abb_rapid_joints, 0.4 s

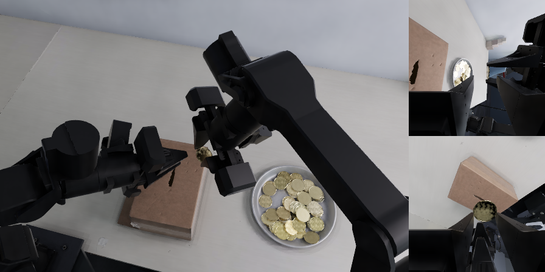R joints 41 103 101 -75 -21 98, 245 -2 229, -8 41 -91, -83 -54 -17, 30. L joints -46 57 30 4 7 -77, 224 37 230, 56 -74 -37, 8 -40 91, 34. Camera 14 -64 715, 48 12 -87, 24 -97 0
T_ROB_R: MoveAbsJ [40.8,103.1,100.8,-74.9,-21.1,98.3], vmax, fine, tool0;
T_ROB_R: g_MoveTo 29.9;
T_ROB_L: MoveAbsJ [-45.7,56.8,30.3,4.3,7.1,-76.9], vmax, fine, tool0;
T_ROB_L: g_MoveTo 33.7;

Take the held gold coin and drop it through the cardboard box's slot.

T_ROB_R: MoveAbsJ [40.7,103.1,100.9,-75.0,-21.1,98.2], vmax, fine, tool0;
T_ROB_R: g_MoveTo 26.6;
T_ROB_L: MoveAbsJ [-46.9,58.7,30.7,6.1,5.8,-77.1], vmax, fine, tool0;
T_ROB_L: g_MoveTo 21.2;
